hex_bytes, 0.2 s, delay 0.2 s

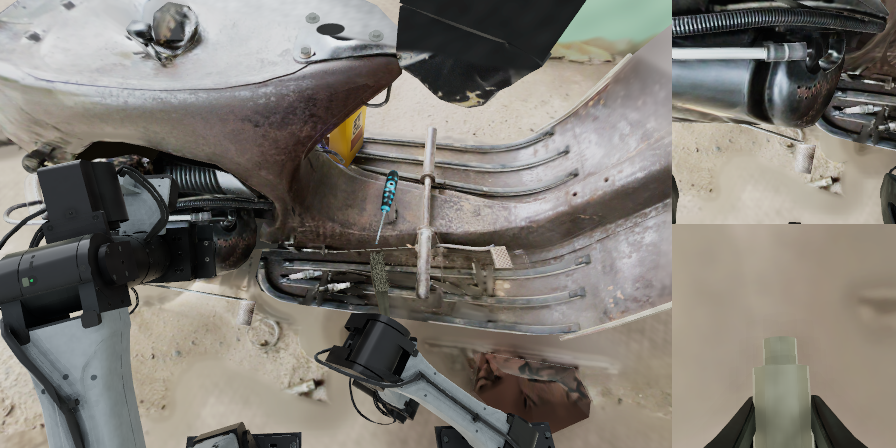R 161 1036 154, 22 82 53, 97 -15 -17, 26. L -234 497 229, -3 86 50, 100 0 7, 98. Camera 1068, -1 88 48, 100 1 0

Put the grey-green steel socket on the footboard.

8497CB5A68737F06B1FFF800800800800800800000
